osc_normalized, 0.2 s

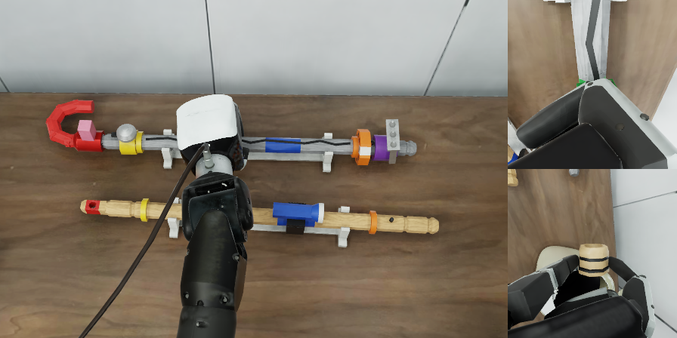R 560 -389 192, 42 12 -90, 91 -13 40, 35, tips -5 129 181, -7 182 178, -16 123 109, -30 128 112, -51 130 118. L 609 35 33, 14 -33 -93, 99 -3 16, 21, tips 45 141 167, 43 180 163, 39 129 100, 54 130 101, 76 130 103. Camera 150 8 844, 46 0 -89, 1 -100 0

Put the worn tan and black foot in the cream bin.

[-0.053, -0.163, 0.004, -0.010, -0.044, -0.007, 1.00, 0.000, 0.000, 0.000, 0.000, 0.000, 0.000, 0.000, 0.000, 0.000, 0.000, 0.000, 0.000, 0.000, 0.000, 0.000, 0.000, 0.000, 0.000, 0.000, 0.000, 0.000, 1.00, 0.000, 0.000, 0.000, 0.000, 0.000, 0.000, 0.000, 0.000, 0.000, 0.000, 0.000, 0.000, 0.000, 0.000, 0.000]
